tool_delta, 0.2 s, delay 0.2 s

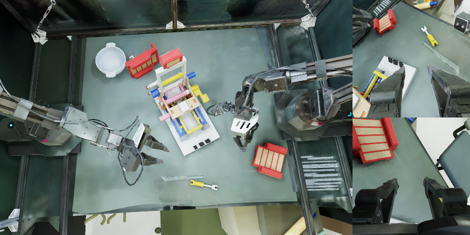R 225 739 100, 9 73 -68, -53 -54 -65, 39. L -47 731 67, 85 47 -24, -45 40 -80, 34. Camera 861, -1 97 26, 100 1 0

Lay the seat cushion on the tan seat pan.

R533489517516507469501 L532502540483475510501
